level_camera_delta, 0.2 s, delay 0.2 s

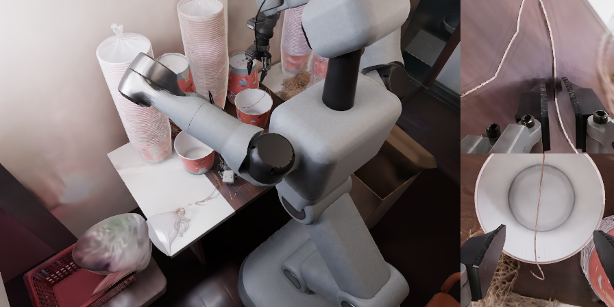R 96 836 1022, -12 98 -15, -72 1 69, 65. L -10 1076 663, 0 100 0, -100 0 0, 11. Camera 1088, -1 80 60, 100 1 0

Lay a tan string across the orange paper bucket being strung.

R486487491497500503525 L499503501500500500501
